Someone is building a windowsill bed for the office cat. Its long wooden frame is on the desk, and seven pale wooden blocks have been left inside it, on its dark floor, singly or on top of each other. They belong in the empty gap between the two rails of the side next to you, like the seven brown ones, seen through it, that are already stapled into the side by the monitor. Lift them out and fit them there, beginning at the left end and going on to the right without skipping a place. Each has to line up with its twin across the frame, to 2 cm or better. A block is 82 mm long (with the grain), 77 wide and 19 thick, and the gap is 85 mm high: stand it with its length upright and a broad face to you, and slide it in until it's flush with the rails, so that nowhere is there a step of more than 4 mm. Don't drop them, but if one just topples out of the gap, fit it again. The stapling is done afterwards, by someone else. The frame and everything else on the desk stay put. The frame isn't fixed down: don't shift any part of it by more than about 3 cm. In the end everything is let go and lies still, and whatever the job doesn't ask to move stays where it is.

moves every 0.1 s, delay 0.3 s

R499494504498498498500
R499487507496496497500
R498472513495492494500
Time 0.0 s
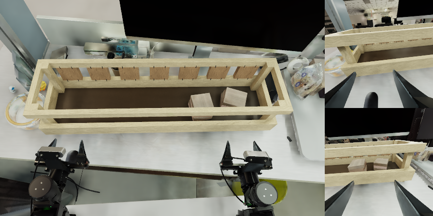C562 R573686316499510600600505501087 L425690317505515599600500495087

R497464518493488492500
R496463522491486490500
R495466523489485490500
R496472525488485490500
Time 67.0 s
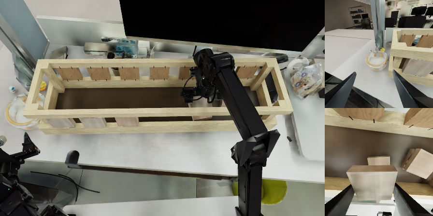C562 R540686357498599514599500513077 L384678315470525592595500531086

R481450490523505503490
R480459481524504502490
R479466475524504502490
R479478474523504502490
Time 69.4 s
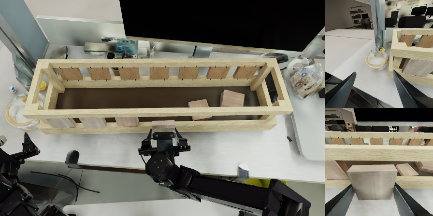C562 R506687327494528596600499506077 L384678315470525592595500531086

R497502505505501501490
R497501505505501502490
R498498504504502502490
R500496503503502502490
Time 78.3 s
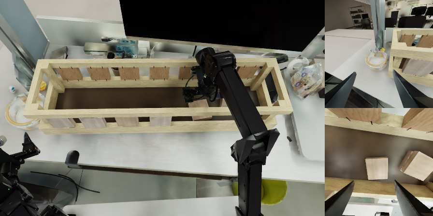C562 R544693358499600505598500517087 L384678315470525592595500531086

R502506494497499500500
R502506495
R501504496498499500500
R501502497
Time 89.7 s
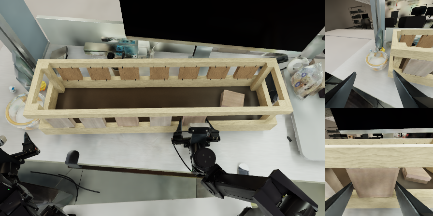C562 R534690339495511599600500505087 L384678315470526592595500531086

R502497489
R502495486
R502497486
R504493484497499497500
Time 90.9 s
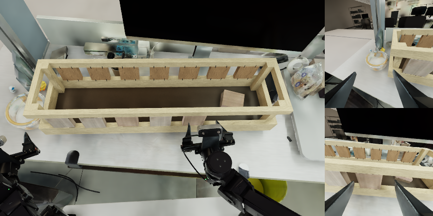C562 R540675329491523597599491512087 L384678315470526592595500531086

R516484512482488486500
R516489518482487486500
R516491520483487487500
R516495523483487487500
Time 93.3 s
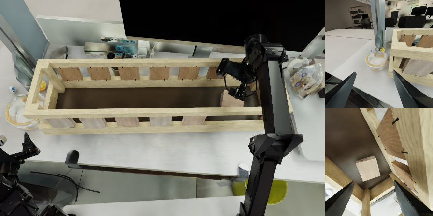C562 R579685370504598519542481589087 L384678315470526592595500531086

R505512492493496496500
R504509493494497497500
R502508493495498498500
R501507493496498499500
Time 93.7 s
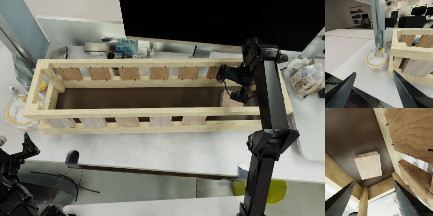C562 R581689369509599513536484592087 L384678315470526592595500531086

R500507494
R500505496
R500502497
R500499496
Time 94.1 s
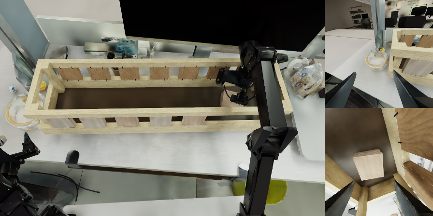C562 R582694368512599508534488593087 L384678315470526592595500531086

R500497496
R500495496
R500495496
R500495496
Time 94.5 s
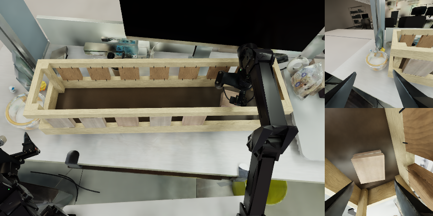C562 R582696368512599508533488593087 L384678315470526592595500531086

R500495496
R500496496
R500497497
R500499498
hold
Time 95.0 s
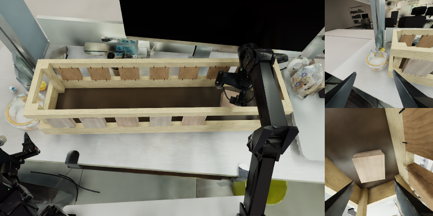C562 R582695368512599508533488594087 L384678315470526592595500531086

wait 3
R500507498496499500500
R501515497493498500500
R501523498493495499500
R501527499494493500500
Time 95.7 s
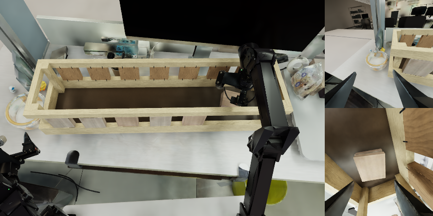C562 R582695367512599508533489594087 L384678315470526592595500531086

R500524501498495500500
R500523502
R499515503
R499506504
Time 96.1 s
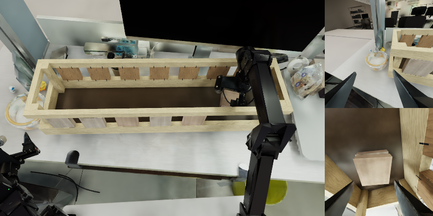C562 R582703366512599500527496596087 L384678315470526592595500531086

R499502503
R499502502
hold
hold
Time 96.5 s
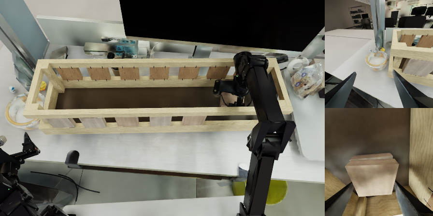C562 R582707366512599501527496596087 L384678315470526592595500531086

R499500501500500500460
R499500501500500500460
R500500500500500500460
R500500500500500500460
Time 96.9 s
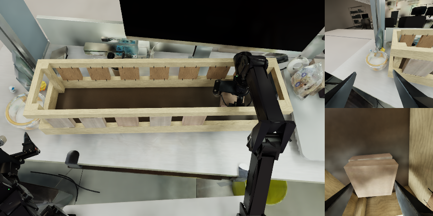C562 R582707366512599501527496596082 L384678315470526592595500531086

R500492500501501501460
R499483501
R498472504506506505490
R497468504509510509490
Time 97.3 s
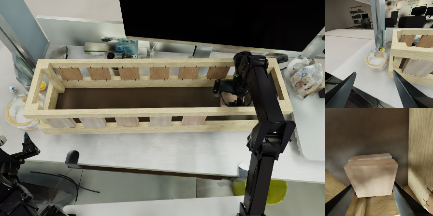C562 R582707367512599502527495596077 L384678315470526592595500531086

R496462505511513511490
R495456507512513511490
R493454504512513512490
R492453500511514512490
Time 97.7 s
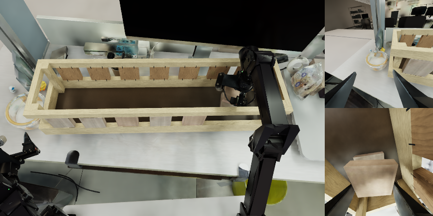C562 R582695369504599511536488592077 L384678315470526592595500531086

R492453494512514512490
R492455489513514512490
R492458484514514512490
R492461481515514512490
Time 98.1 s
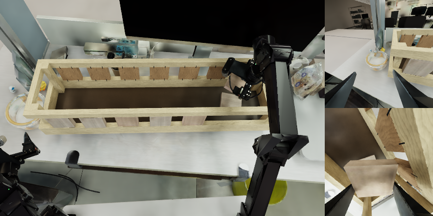C562 R580680369495597524551482584077 L384678315470526592595500531086

R492467476516514512490
R492470474517514511490
R493476474517514511490
R492481474516513511490
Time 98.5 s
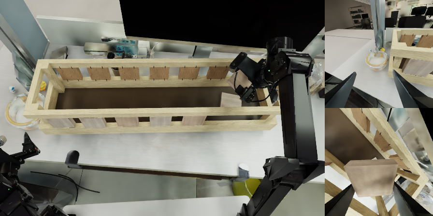C562 R577666360488591540567478571077 L384678315470526592595500531086

R494488485512509508490
R494492484512509508490
R493497477514510509490
R495495484511508507490
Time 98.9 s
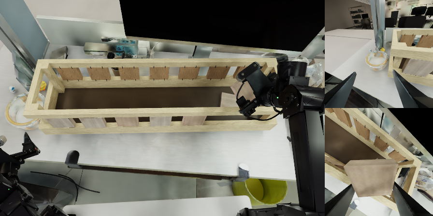C562 R574658346486580559581474553077 L384678315470526592595500531086

R496498488513509507490
R495509482515511508490
R494514477517512510490
R494515483518513511490
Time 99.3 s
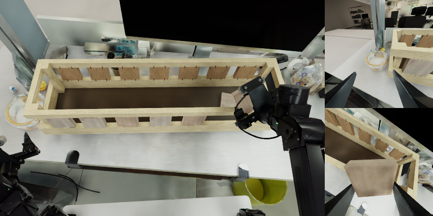C562 R572659338486572568587476543077 L384678315470526592595500531086

R497508494513509508490
R498511498513509508490
R496518498515510509490
R497516498512509507490
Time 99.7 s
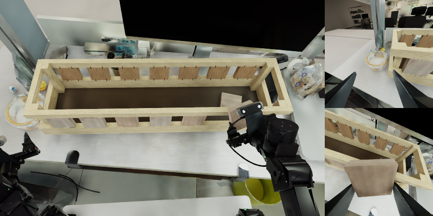C562 R569667328488559580594480529077 L384678315470526592595500531086

R498513503513509508490
R498516506515509509490
R498518505513508509490
R498510509512508508490
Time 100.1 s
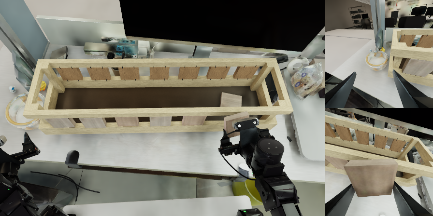C562 R567677325492546588598485516077 L384678315470526592595500531086

R498504511512507507490
R499504510511506506490
R500501509509505505490
R500499508508505505490
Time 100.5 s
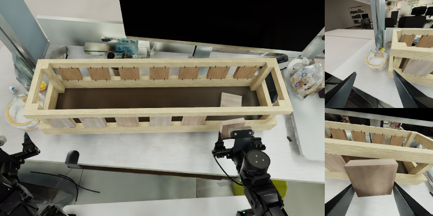C562 R565687326495538592599491509077 L384678315470526592595500531086

R500496506507504504490
R501496506506503503490
R501497506506503503490
R500499506506503503490
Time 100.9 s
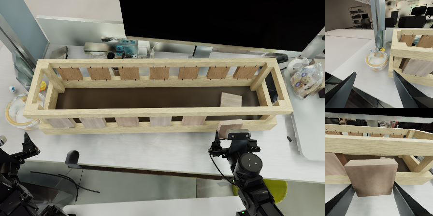C562 R564691328498532595600495504077 L384678315470526592595500531086

R500498507506503503490
R500496507506503503490
R501493505505502502490
R502492503504502502490
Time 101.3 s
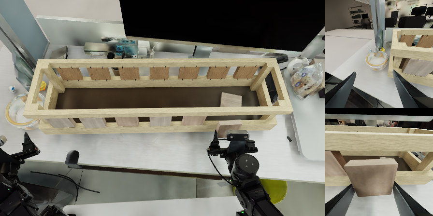C562 R564693329499529596600497502077 L384678315470526592595500531086

R502493502503501502490
R501494502503501501490
R500494502
R501495502
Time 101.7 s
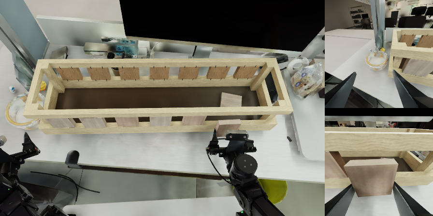C562 R564693330499527596600498501077 L384678315470526592595500531086

R501497501
R500498501
hold
hold
